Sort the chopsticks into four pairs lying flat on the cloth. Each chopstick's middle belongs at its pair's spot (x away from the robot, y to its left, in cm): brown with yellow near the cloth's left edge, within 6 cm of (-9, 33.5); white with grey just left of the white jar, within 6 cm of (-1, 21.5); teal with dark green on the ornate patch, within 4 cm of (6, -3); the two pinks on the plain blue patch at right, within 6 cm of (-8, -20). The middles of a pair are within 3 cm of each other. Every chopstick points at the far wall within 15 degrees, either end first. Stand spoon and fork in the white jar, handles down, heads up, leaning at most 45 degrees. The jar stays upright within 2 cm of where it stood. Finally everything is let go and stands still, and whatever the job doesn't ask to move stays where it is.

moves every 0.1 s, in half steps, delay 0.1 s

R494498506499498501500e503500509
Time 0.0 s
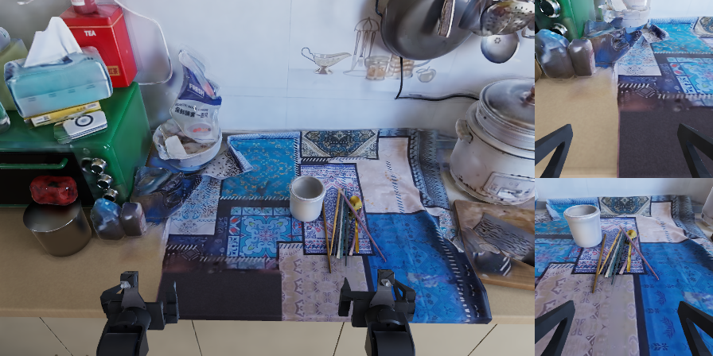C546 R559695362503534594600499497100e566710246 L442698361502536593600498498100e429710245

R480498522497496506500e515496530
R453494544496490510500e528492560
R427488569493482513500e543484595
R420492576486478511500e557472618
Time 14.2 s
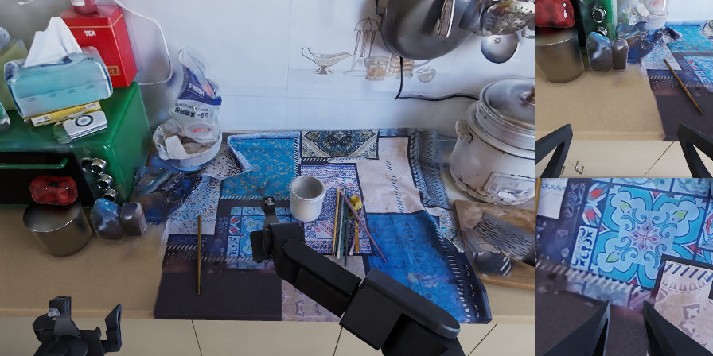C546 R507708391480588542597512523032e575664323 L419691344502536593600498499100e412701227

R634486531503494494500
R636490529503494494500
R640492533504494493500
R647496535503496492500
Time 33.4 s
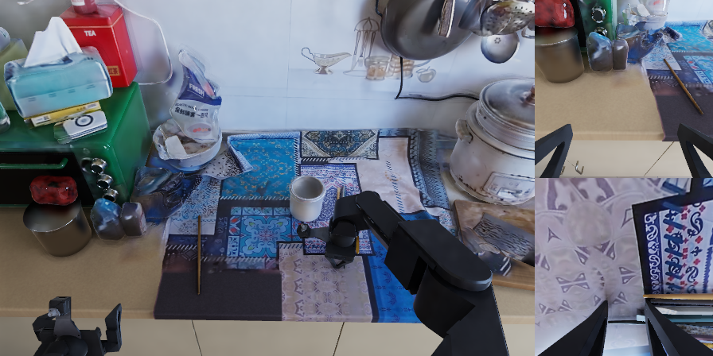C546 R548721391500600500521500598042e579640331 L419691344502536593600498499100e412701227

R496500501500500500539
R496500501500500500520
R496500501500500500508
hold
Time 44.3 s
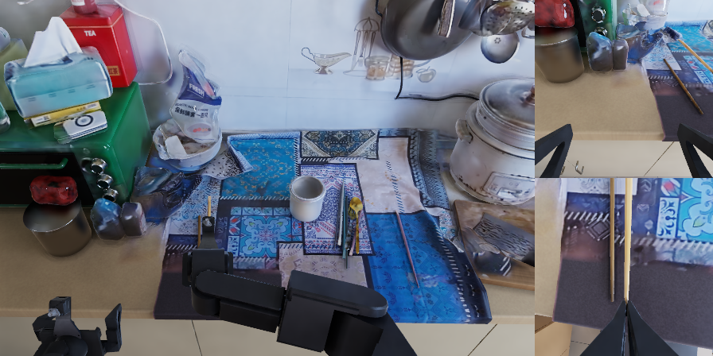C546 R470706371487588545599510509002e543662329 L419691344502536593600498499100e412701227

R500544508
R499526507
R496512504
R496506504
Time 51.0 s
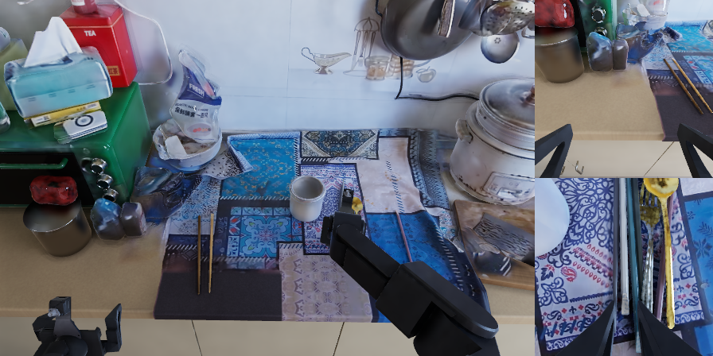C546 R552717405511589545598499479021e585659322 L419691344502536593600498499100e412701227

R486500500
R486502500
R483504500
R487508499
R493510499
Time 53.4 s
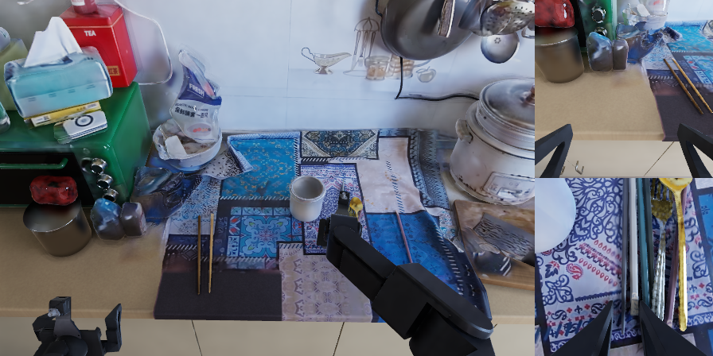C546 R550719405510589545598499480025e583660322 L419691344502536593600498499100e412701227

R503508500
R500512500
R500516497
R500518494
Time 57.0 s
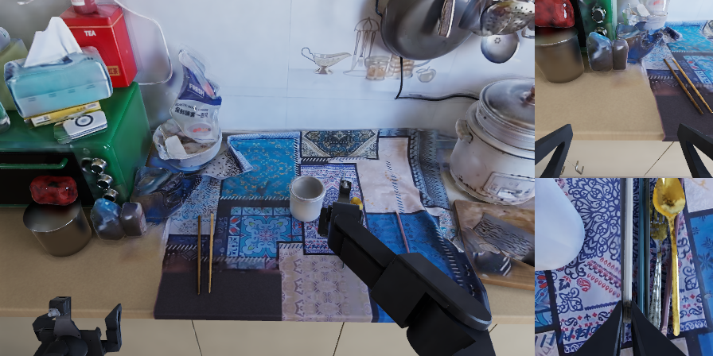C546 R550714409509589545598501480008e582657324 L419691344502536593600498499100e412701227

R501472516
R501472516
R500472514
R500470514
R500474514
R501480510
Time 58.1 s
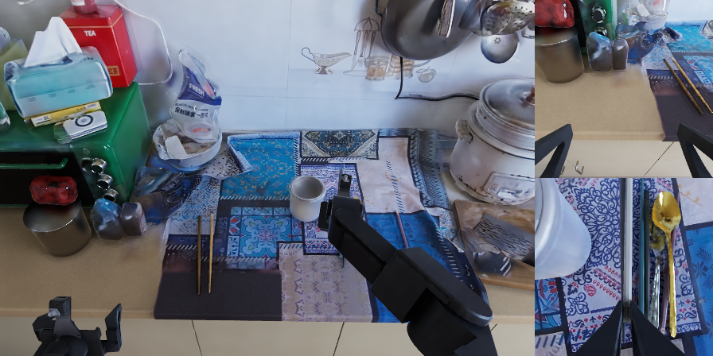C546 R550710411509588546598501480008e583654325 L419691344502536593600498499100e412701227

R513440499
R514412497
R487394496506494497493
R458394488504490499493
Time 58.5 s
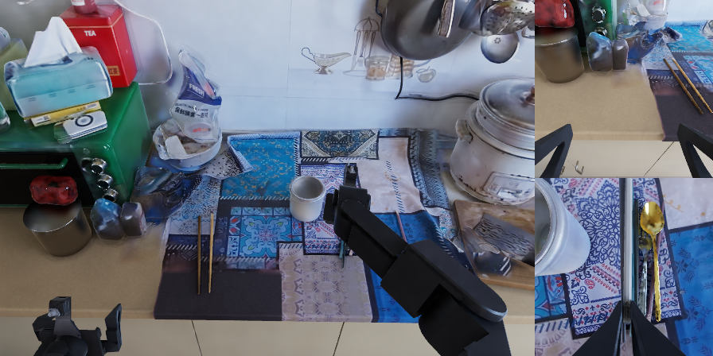C546 R552700410509589544598501479008e586650325 L419691344502536593600498499100e412701227

R410422480504484499493
R384444477504484499493
R366476472501482499493
R339486474503478500493
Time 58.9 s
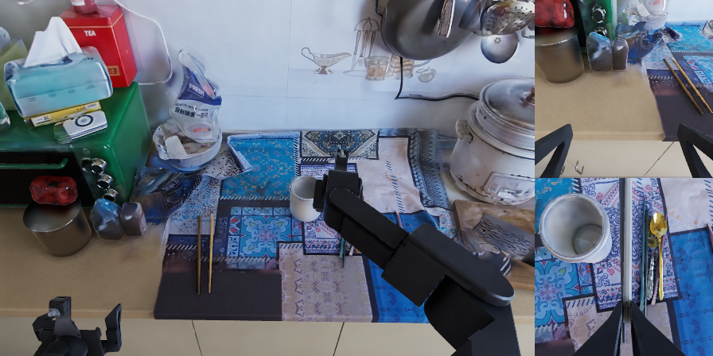C546 R542686406508589545599499483008e584643328 L419691344502536593600498499100e412701227

R340492472501480501493
R352494472501482501493
R359506474503484500493
R360520475501484499493
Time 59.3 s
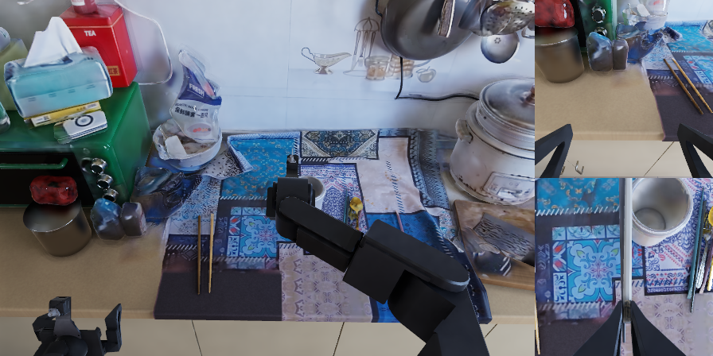C546 R515686400503589546600500494008e569643333 L419691344502536593600498499100e412701227

R373554477500486500493
R393582477499490499493
R429620474493494499493e431566484
R449634477493496499493
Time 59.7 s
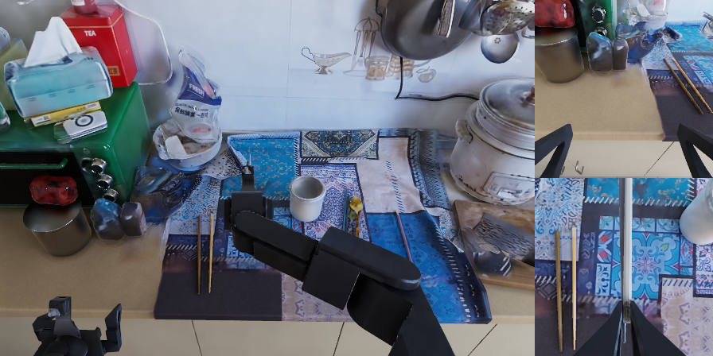C546 R492693398498587549600500503008e554648334 L419691344502536593600498499100e412701227

R473616481492500500493
R485594484494502500493
R489564489
R486546489
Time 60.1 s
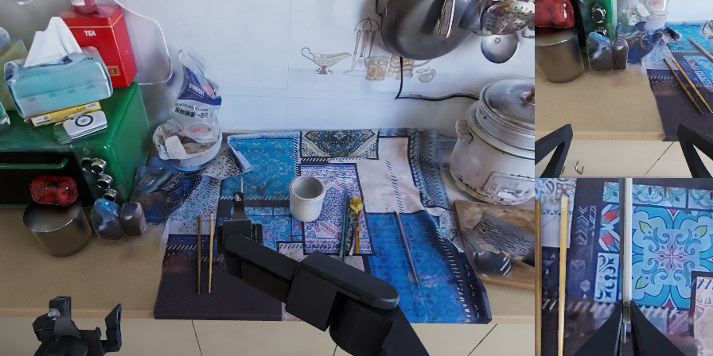C546 R489711397499588548600498505008e547657331 L419691344502536593600498499100e412701227

R485532487
R483526486
R482524484
R482522484
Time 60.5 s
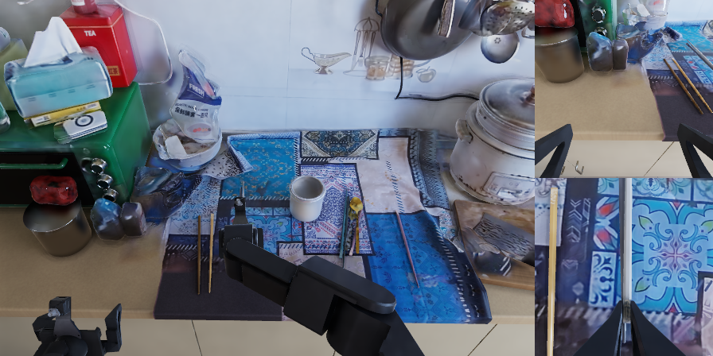C546 R490715397500588548600498504008e547659330 L419691344502536593600498499100e412701227

R482522484
R482522484
R483522486
R482522484
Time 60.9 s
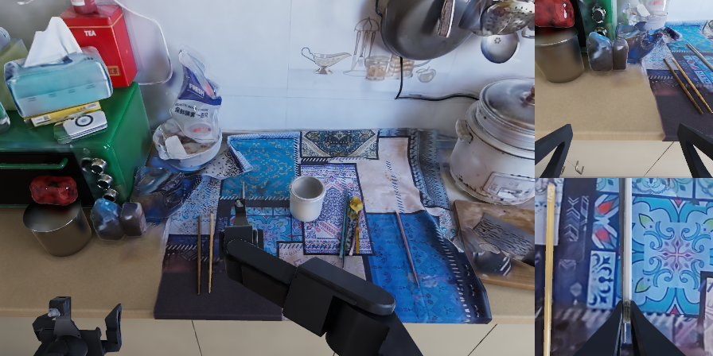C546 R490716397500588548600498504008e546660330 L419691344502536593600498499100e412701227

R482518484494500503514
R482516484494498503513
R480514486497498503511
R482514487
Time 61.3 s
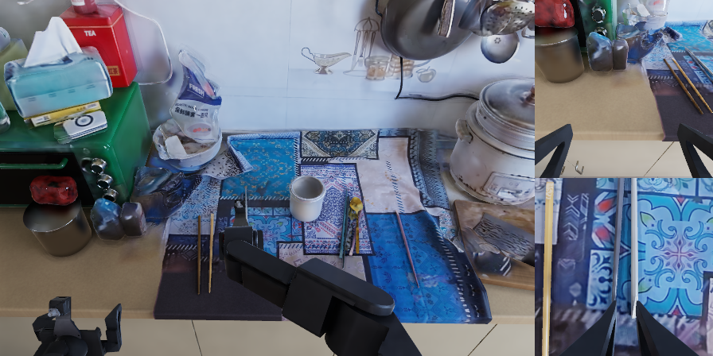C546 R489717397500588548600498504019e546660330 L419691344502536593600498499100e412701227

R483514486
R487512487
R494506494
hold
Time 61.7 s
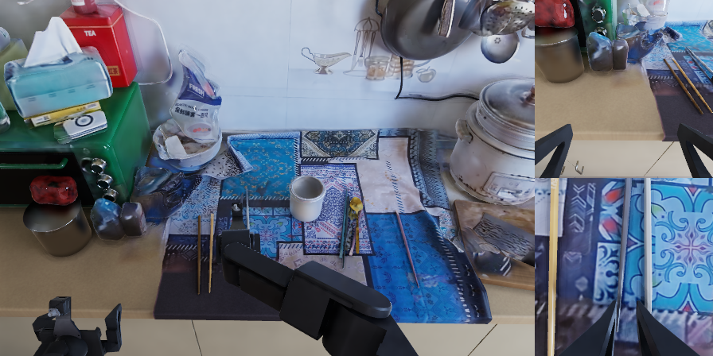C546 R487718395498588547600499505019e545661329 L419691344502536593600498499100e412701227

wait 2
R499490504
R499476513
R504466544511502500500
R511458574525502500500
R515464578527504502535
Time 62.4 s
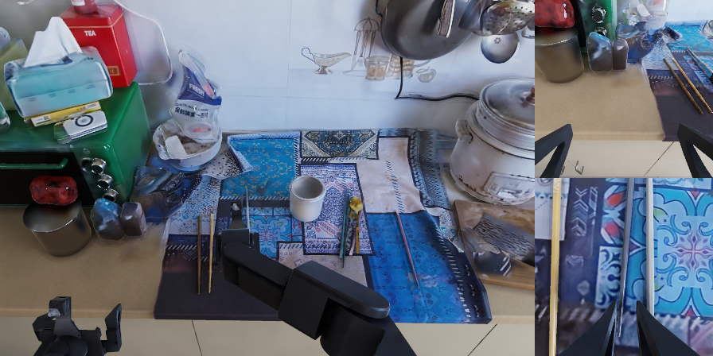C546 R487718398498587549600500505019e544661329 L419691344502536593600498499100e412701227

R518478567523506500535
R515494541513504499522
R507498521506502497500
R504494513
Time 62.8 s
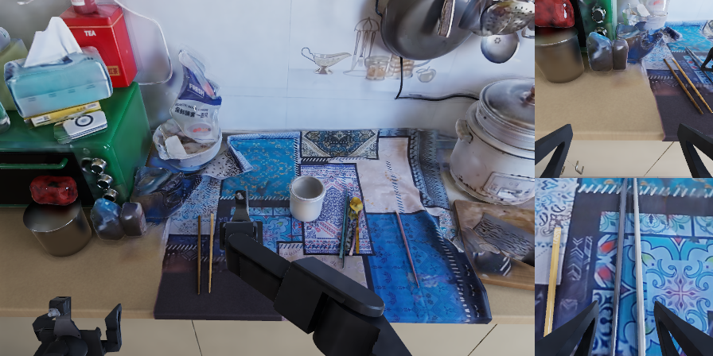C546 R489716408498581559600500503053e542661330 L419691344502536593600498499100e412701227

R503490509
R500488508
R501486510
R503486509
R503486509
R501488507
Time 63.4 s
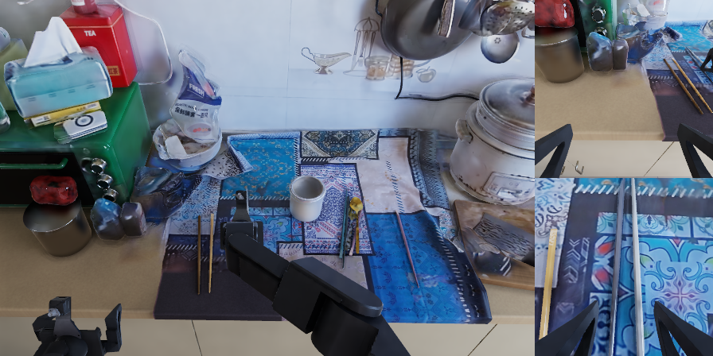C546 R489717408499580560600500503053e541660330 L419691344502536593600498499100e412701227

R501488507
R501490507
R500492506
R500496503
hold
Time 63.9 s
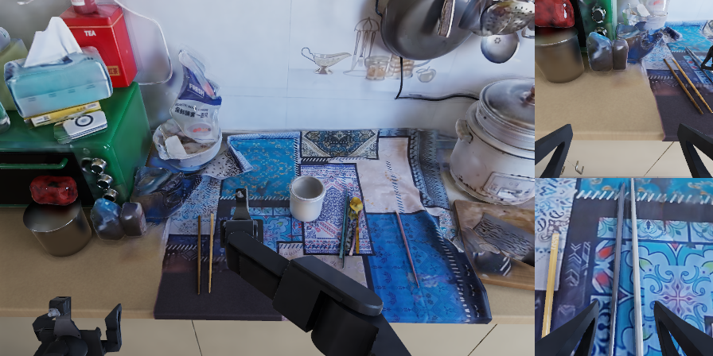C546 R489716409499580560600500503053e541660330 L419691344502536593600498499100e412701227

hold
R500504500
R500510500
R501518499
R501524496
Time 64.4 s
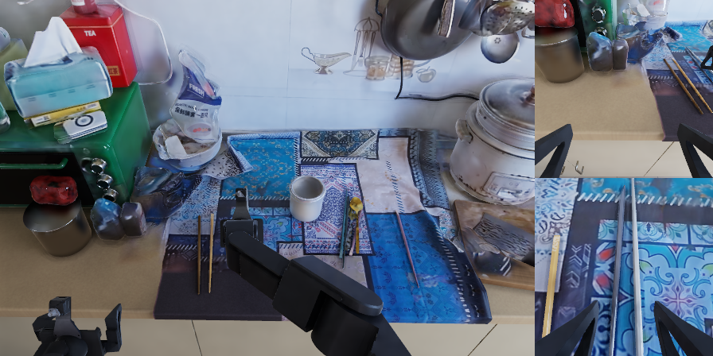C546 R489716410499579561600500503053e541660330 L419691344502536593600498499100e412701227

R499526493
R497528491
R497530491
R499532487
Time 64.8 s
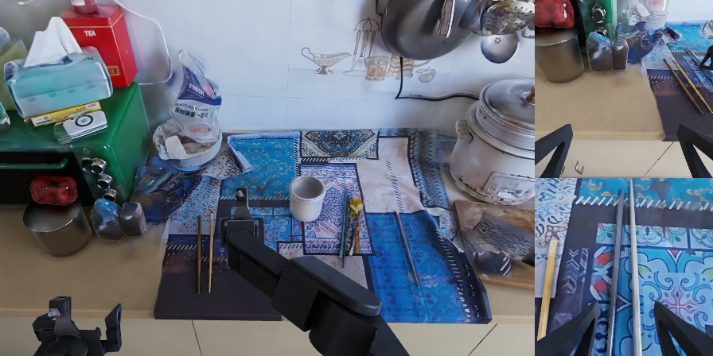C546 R489716411499578562600499503053e540660330 L419691344502536593600498499100e412701227

R497536486
R499538484
R497542483494502500500
R497542483
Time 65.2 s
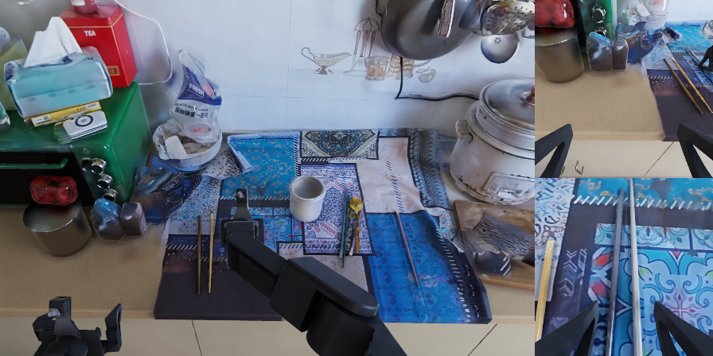C546 R490718412499578563600499503053e539660329 L419691344502536593600498499100e412701227

R496542482493500501500
R496540482493500501500
R500540483493502501500
R500500500500500500500
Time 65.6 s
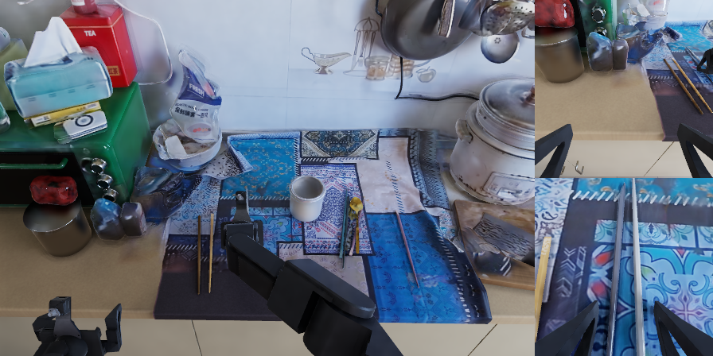C546 R489720412499577563600499503053e538661329 L419691344502536593600498499100e412701227

R500500500
hold
R501506499
R500506497500500500461
R500504497500500500461
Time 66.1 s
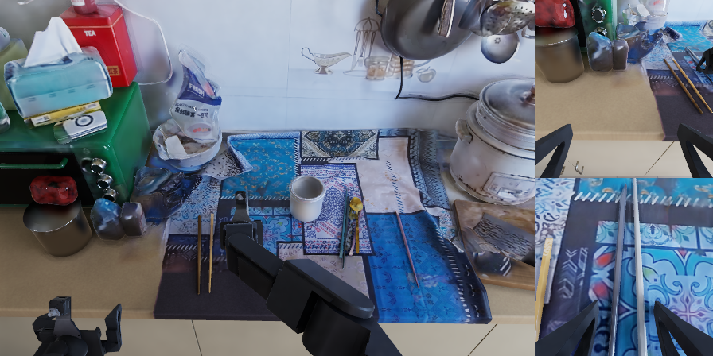C546 R489720412499577564600499503047e538661329 L419691344502536593600498499100e412701227

R501506496499500501474
R501508496497500500494
R501506496
R503506497
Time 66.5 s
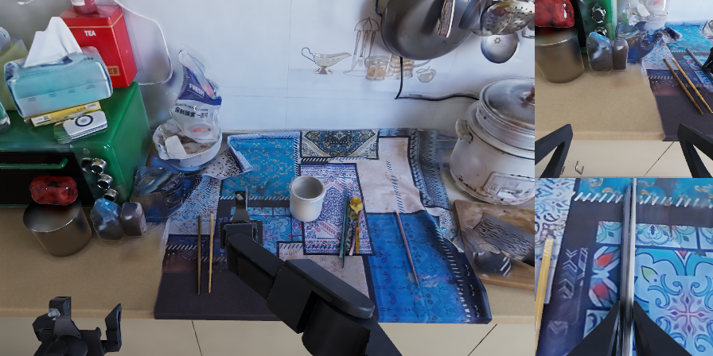C546 R489720412498577564600499503013e538661329 L419691344502536593600498499100e412701227

R500504497
R501504499
R501504499500500500513
R501504499500500500513
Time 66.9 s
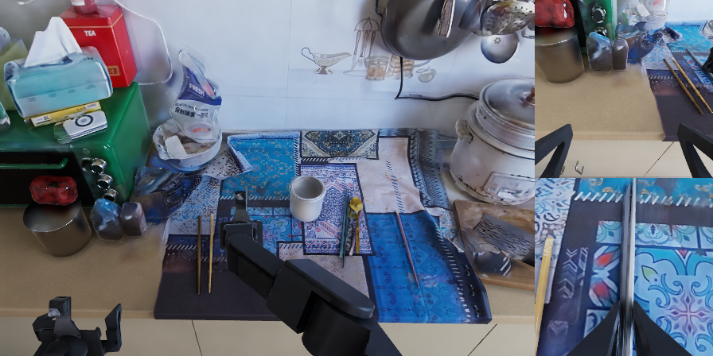C546 R489720412498577564600499503015e538661329 L419691344502536593600498499100e412701227

R500504497500500500508
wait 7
R499490504
R500480508
R491464503497500503500
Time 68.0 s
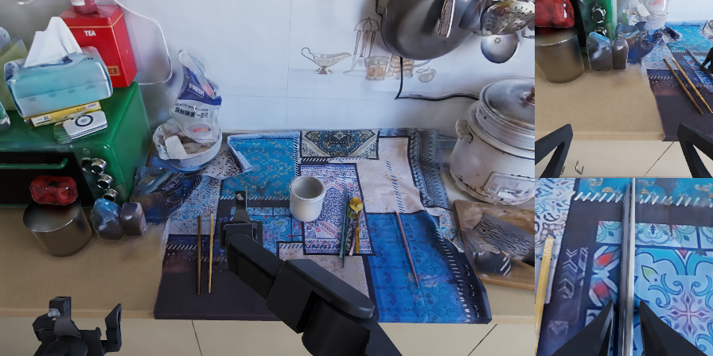C546 R489720412498577563600499503025e538661329 L419691344502536593600498499100e412701227

R480448497496500504500
R456442470494496508500
R445454442490496510500
R437476416489492511500
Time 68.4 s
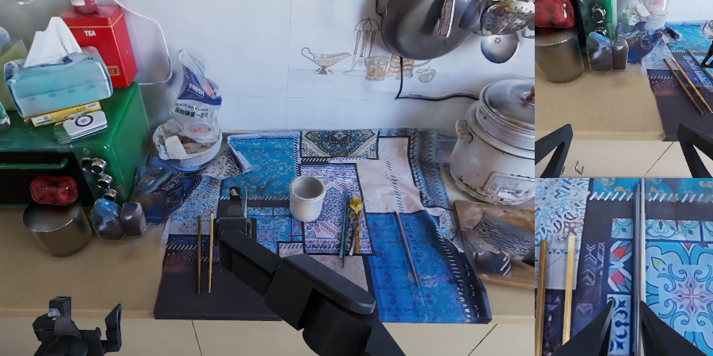C546 R483713407496581558600503502025e538659330 L419691344502536593600498499100e412701227

R437490405486492511500
R447510406484494510500
R454514419487494510500
R468514442491496506500
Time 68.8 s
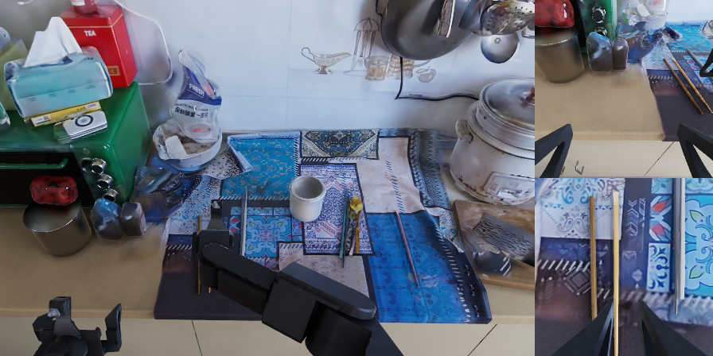C546 R472710390489586550599510504025e538662329 L419691344502536593600498499100e412701227

R473514456493496504500
R486518474
R493518487
R494514491
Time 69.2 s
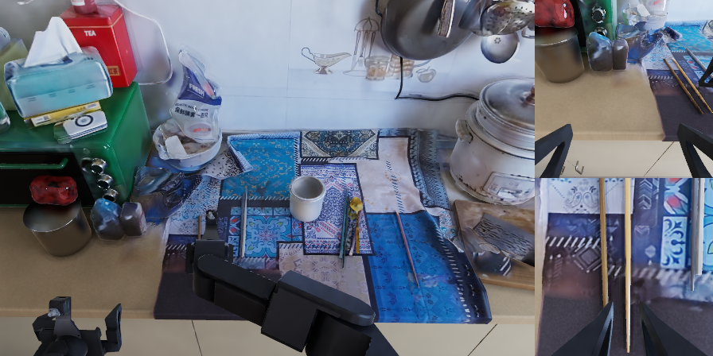C546 R470712385487587547599512505025e538664327 L419691344502536593600498499100e412701227

R497510494e499496501
R496508493e499496501
hold
R503498503
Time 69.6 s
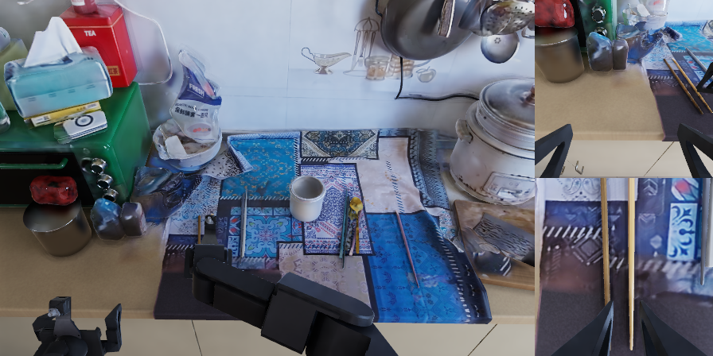C546 R469715383486588545599513506025e538665327 L419691344502536593600498499100e412701227

R503498503
R501498504
hold
R504504501
R506510503
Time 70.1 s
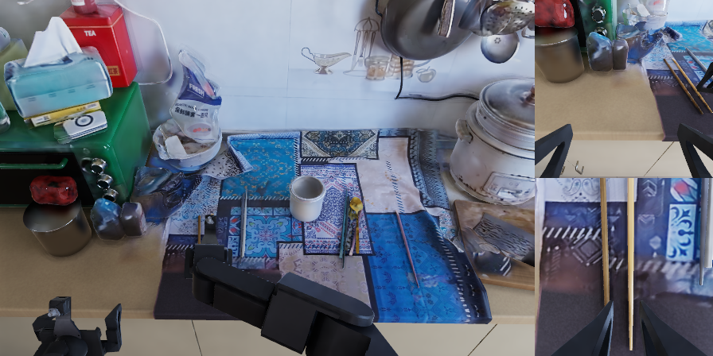C546 R469715383486588545599513506025e538665327 L419691344502536593600498499100e412701227

R506510500
R506514500
R504520499
R504526496
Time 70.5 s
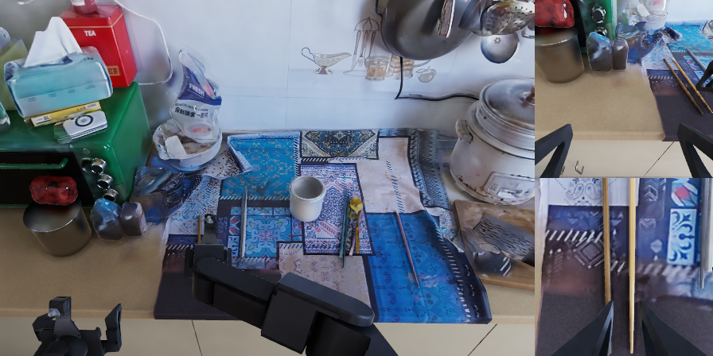C546 R469714384486587547599513506025e538665327 L419691344502536593600498499100e412701227

R504530493
R503528494
R504526496
R501524496
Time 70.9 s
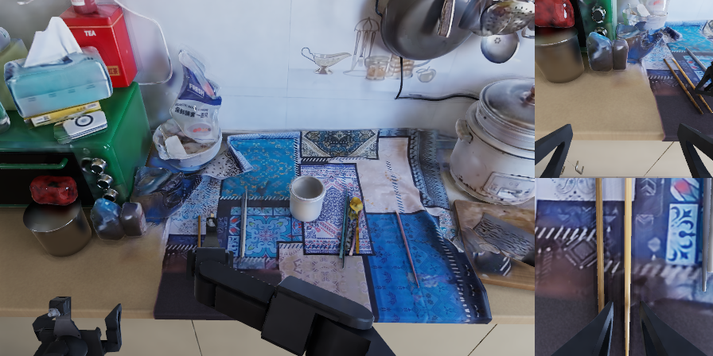C546 R470718384487587547599512506025e538666326 L419691344502536593600498499100e412701227

R499524493
R499524493
R496522490e499502499
R500500500500500500500
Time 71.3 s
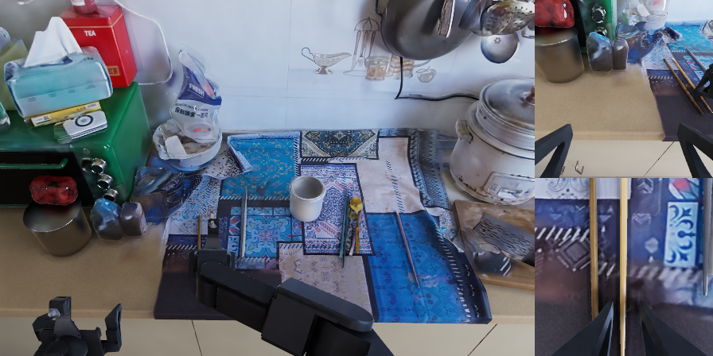C546 R470720385487587548599512505025e538667326 L419691344502536593600498499100e412701227

R500500500500500500500
hold
R499504496
R500504500
R499506499
R501506499499500501474
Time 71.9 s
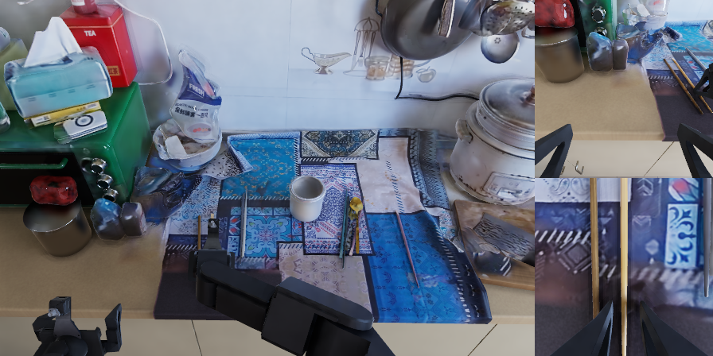C546 R470719385487587548599512505026e538666326 L419691344502536593600498499100e412701227

R501506499497502500474
R501506499497502500487
R501506499
R501506499
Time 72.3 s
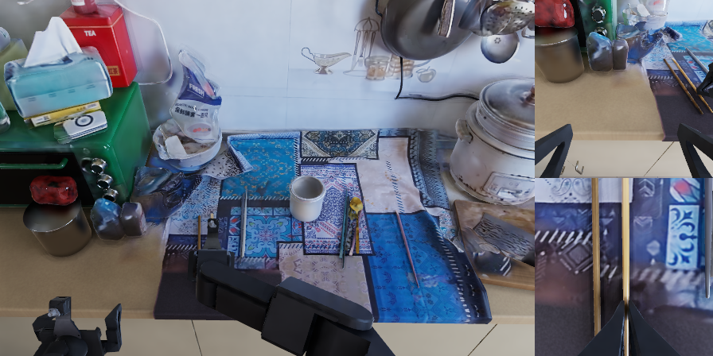C546 R470719385486586549599512506004e538666326 L419691344502536593600498499100e412701227

R501506499
R501506499
R501506499
R501506499
R501506499
R501506499
R501506499
R501506499
R501506499
R501494501
R501484507
R490476504497496506497
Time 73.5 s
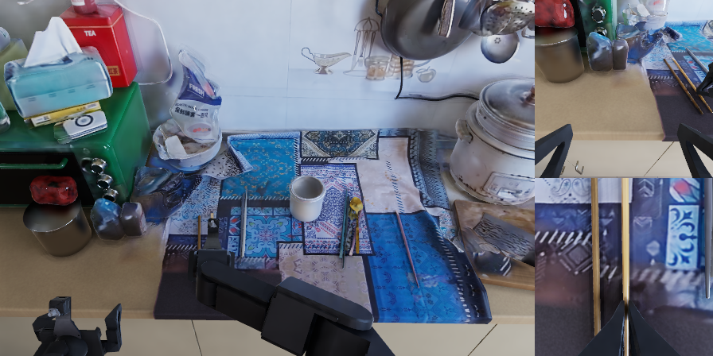C546 R470719385486587548599513505004e538666326 L419691344502536593600498499100e412701227

R479470504499494510497
R477478500499494510497
R476486498499494510497
R482490498501496507497
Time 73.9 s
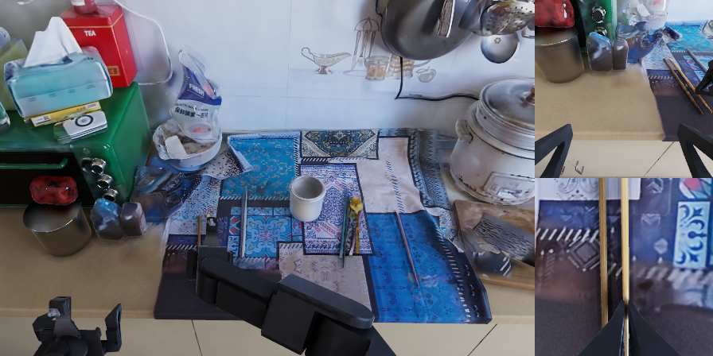C546 R468719385482588545598516507004e538666326 L419691344502536593600498499100e412701227

R490496499
R492498497
R492500497
R492502497e500494503
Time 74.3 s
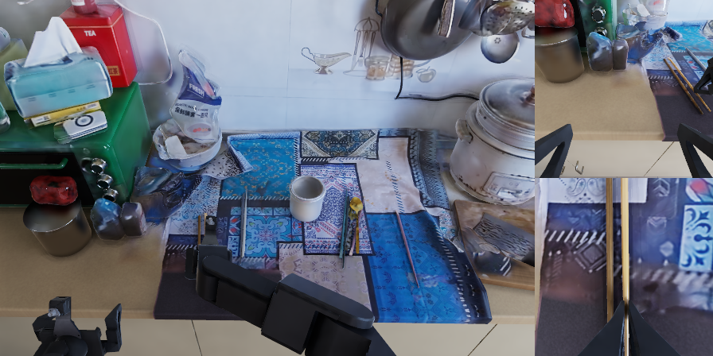C546 R467718385480587545598518508004e538666326 L419691344502536593600498499100e412701227

R493506496e500494503
R497502500
R500500503
R500500503500498500514
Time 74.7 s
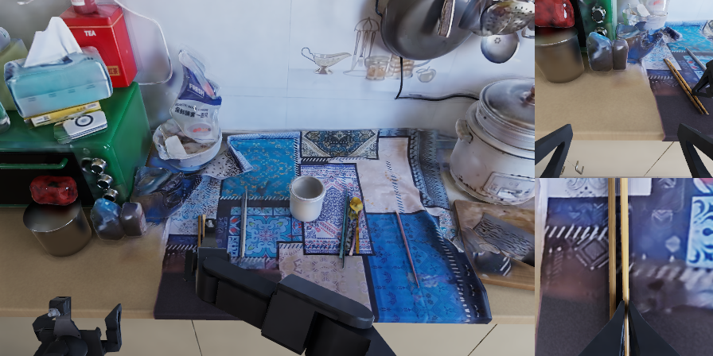C546 R466719384479587544598520508004e538666326 L419691344502536593600498499100e412701227

R499500501500498500509
R501500501501500499507
hold
hold
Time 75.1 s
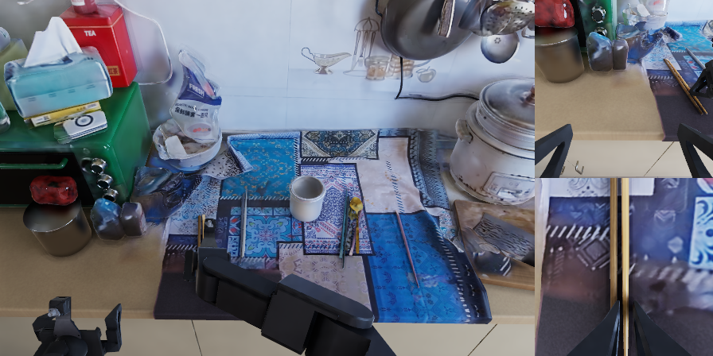C546 R466720384478587544598520509013e538666326 L419691344502536593600498499100e412701227

hold
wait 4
R499484507
R499472513
R496446527501500501507
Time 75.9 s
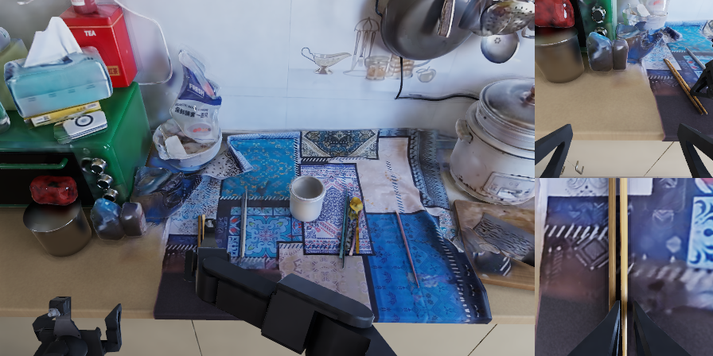C546 R466719384479587544598519509012e538665327 L419691344502536593600498499100e412701227

R494426537501500501507
R514440531503500500505
R535466519503502500500
R578490508499504499500
